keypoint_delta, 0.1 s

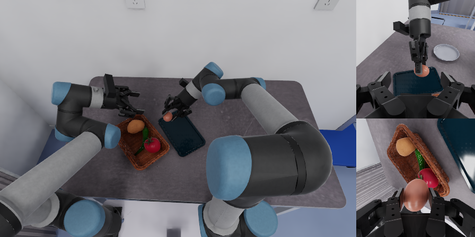R -53 757 512, -66 70 -26, 75 65 -12, 40. L -164 639 493, 79 55 27, 33 0 -94, 85. Camera 967, -1 84 55, 100 2 0

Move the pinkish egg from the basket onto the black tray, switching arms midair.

R510529488555554506498493506 L500500500501500496498500504
